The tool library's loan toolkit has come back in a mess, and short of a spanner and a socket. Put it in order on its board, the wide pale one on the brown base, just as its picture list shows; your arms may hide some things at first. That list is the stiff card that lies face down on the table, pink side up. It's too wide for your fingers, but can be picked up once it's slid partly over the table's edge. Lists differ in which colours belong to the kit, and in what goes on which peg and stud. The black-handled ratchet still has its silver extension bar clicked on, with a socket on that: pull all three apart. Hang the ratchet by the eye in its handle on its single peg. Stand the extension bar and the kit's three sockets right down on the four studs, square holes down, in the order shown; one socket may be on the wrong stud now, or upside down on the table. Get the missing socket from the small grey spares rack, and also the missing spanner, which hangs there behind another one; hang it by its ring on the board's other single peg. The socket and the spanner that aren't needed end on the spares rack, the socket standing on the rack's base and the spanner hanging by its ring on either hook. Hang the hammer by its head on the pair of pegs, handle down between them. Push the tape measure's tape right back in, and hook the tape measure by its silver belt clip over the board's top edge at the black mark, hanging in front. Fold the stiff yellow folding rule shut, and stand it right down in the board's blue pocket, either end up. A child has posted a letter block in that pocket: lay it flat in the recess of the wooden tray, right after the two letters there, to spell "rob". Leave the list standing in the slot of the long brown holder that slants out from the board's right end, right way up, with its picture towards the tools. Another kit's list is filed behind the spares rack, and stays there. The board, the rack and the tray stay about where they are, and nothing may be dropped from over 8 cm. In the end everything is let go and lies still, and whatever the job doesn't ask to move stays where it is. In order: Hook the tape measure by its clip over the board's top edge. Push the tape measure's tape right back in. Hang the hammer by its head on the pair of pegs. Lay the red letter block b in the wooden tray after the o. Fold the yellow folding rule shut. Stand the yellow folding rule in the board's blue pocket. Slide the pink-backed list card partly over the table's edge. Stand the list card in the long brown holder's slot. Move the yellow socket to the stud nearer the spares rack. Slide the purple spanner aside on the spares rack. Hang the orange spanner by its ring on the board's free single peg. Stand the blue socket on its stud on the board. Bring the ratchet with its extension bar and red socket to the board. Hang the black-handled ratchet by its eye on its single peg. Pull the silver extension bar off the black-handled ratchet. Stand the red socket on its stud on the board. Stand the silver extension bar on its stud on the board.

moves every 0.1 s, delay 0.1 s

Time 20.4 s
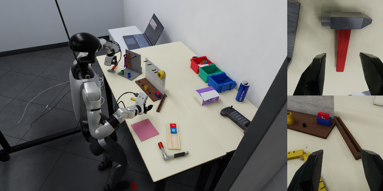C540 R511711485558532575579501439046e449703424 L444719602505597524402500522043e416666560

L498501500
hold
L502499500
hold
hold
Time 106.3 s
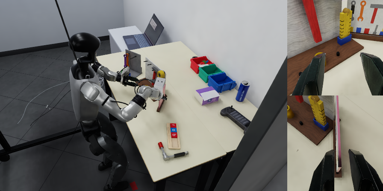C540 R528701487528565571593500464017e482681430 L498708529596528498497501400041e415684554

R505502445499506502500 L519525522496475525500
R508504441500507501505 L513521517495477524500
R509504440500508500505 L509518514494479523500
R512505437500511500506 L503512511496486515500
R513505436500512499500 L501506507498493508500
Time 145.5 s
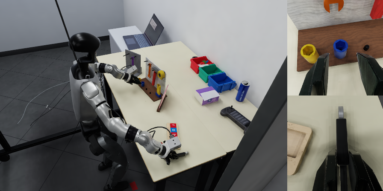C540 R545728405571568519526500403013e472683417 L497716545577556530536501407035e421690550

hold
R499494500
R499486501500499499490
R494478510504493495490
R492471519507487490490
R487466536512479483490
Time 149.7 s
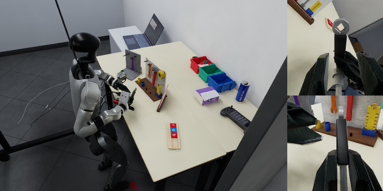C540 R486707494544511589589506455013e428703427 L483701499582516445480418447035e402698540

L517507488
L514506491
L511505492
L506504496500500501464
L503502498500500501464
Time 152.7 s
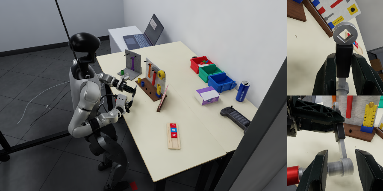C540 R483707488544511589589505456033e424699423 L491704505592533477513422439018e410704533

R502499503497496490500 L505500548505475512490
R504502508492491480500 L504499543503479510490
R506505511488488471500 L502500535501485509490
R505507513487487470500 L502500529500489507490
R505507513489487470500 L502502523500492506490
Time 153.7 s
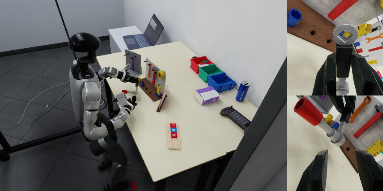C540 R487709498517510598574433494035e445702424 L494703527587548511545431444018e416704535

R504507510496480472505 L499502501
R504507508496479473500
R503506506497477475500
R502505504497476476500
R501504500496474478500
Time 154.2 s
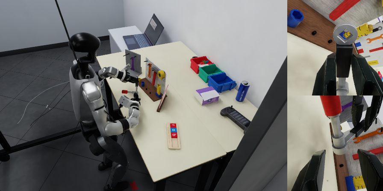C540 R488711503491512599542411515039e461700428 L494703527587549511546431444018e416704535

R500504498496473479500 Le501503495
R501504497497483488500 Le501503495
R501504496498492496500
R503499498
R506494501
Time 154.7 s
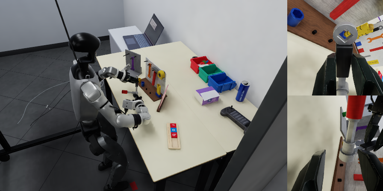C540 R487714502467522592517406529039e474695435 L494703527586549511546431444018e416704534

R507492502502502499500
R507492502502502499500
R506493502
R504495501
R503497500
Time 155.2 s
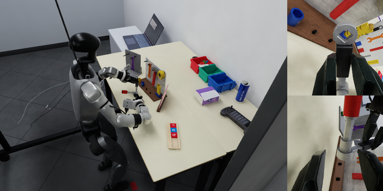C540 R488713502468521592517405527039e475695435 L494703527586549511546431444018e416704534

hold
hold
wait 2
R499499507498500505500
R498498514497499511500
R495501522497499511500
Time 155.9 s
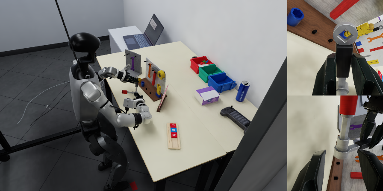C540 R489711503468521592519406528040e475694436 L494703527586549511546431444018e416704533

R491505525498500507500
R491507522498500503500
R492506518
R494507510498499500460
R496505505499500500460
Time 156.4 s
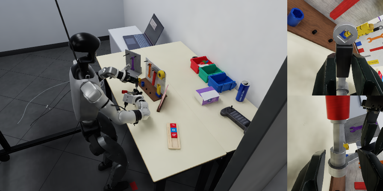C540 R486712512466519592527408529033e476695441 L494703527586549511546431444018e416704533

R498503502499500500474
R498501502500500500482
R498501502500499500482
R498501502500499500482
R498501501
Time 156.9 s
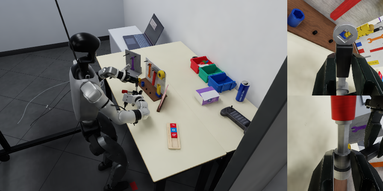C540 R486713513466520592526408530019e475695442 L494703527586549511547431445018e416704533

R498501501
hold
hold
hold
hold
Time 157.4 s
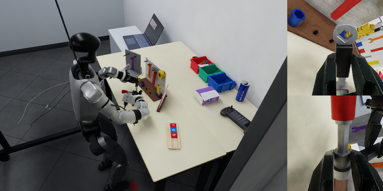C540 R486713513466520592526408530019e475695441 L494704528586549511547431444018e416704533

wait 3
R497499499499501501490
R494498499498503502490
R492495499499503502490
R490494499 L501498500
R486492498 L501498501
R485492497 L501498500
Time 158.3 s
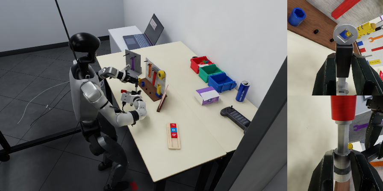C540 R484713513469523592528409532019e472697438 L494704527586550511547432444018e416704533

R486492497 L501498500
R491494496 L499501502
R496496497 L499501503
R499498497 L500501502
R502499498 L500500502
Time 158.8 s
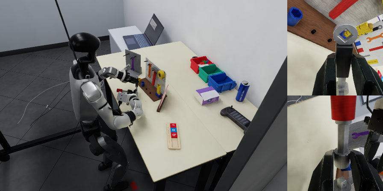C540 R478710512467521592528409531019e469699436 L494703527587549510546431444018e416704533

R502500497
R502500497
R502500497
R501499498
hold
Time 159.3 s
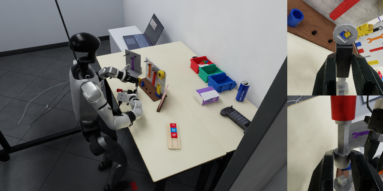C540 R478710512467521592528409531019e469699435 L494703527587549511546431444018e416704533

hold
hold
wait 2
L500498506505500499490
L500495513511499498490
L501489525520499496490
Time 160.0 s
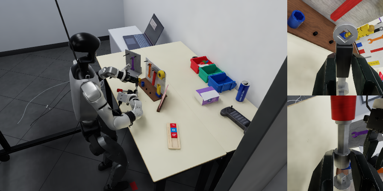C540 R479710512468521592528409531019e469699435 L494703529586549513546433442018e416703535

L502484534527499494490
L504478541533498493490
L505475543536497493490
R506500503500504506490 L509477545537496496490
R512500506499508511490 L511482545537495499490
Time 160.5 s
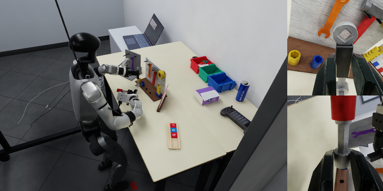C540 R479710512469521593530409530019e469699435 L496695545589530533543463418018e414698543

R522500512499515519490 L511492541532494502490
R528500516498519524490 L509502536527494503490
R532500518498524527490 L506505529519495503490
R534500517498526528490 L505503523515496502490
R528499514499526525490 L503499515509498500490
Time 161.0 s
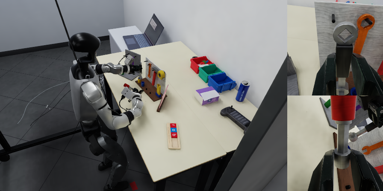C540 R490710518491516598565426518019e466702438 L500696558586520547549495413018e416695547

R523499512499525523490 L501497508505498499490
R514499507499516513490 L500496505503499499490
R507498504499507506490 L500496504
R502499501 L500496503
R499498502 L500496504
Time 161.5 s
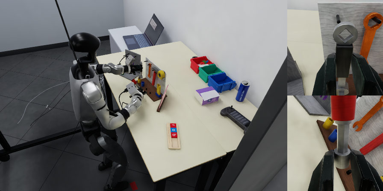C540 R497710520509517598581442503019e462704441 L500696560586519548549499413018e416694547

R498498502 L500496503
R498498502 L500497502
R498498502 L500497502
R498499502 L500498501
R498500502
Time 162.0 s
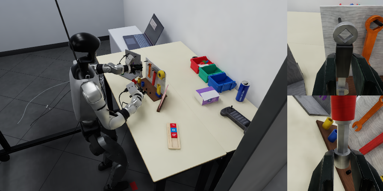C540 R497710520509517598581442503019e462704441 L500695560586517549550499413018e416694547

R498500501
hold
hold
hold
hold
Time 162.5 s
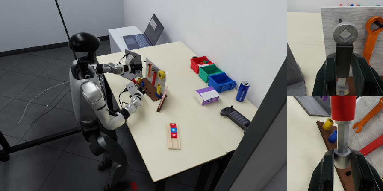C540 R496709521509517598581441503019e462704441 L500695560585517549550499413018e417694547

L504501503500499500490
L508501506500498499490
L512502509
L513504509
L515505509
L515506509
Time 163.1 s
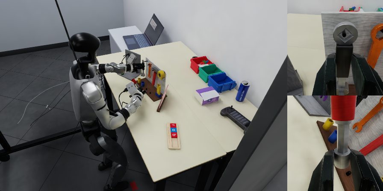C540 R496709521509517598581441503019e462704441 L504695563585516550551499414018e420694547

L512507507
L508508505
L504506502
L502502500
hold
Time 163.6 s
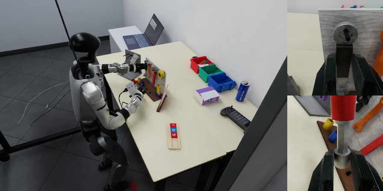C540 R496710521509517598581441503019e462704441 L508697566585516550551499414018e423694547

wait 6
L501501499500500500516
L501500499500500500516
L500500500500500500513
hold
hold
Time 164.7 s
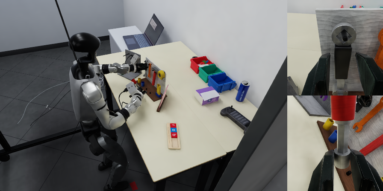C540 R496710521509517598581441503019e462704441 L509697565585516550551499414032e423694546

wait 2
L494500497
L489499494
L481496486500502500500
L476494482499503499500
L472495470498515496500
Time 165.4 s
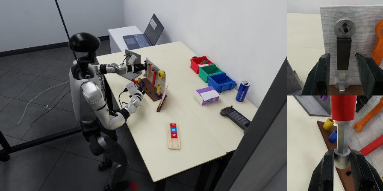C540 R496710521509517598581441503019e462704441 L503697563585516550550500414032e416693547

L471496461497525493500
L468495454498533489506
L467492450498534486506
L467490452500532485506
L469490453501529485500
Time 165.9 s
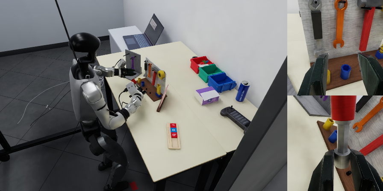C540 R496710521509517598581441503019e462704441 L488699548598510515516494402038e398691546

L475492457502525487500
L479497460503521489500
L487502464502517492500
L491504468501514493500
L495505475500511496500
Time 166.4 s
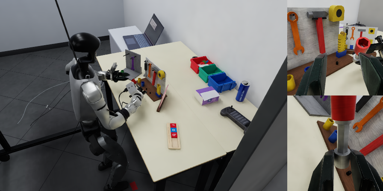C540 R496710521509517598581441503019e462704441 L479697529598492480480498402040e389690542

L497505480500508497500
L498504488499505499500e500506494
L498504493
L498503498
L498505499
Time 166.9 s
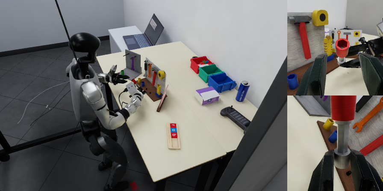C540 R496710521509517598581441503019e462704441 L479697524596488473473499404040e390692540

L498505499
L498505499
L499503499
L499502499
hold
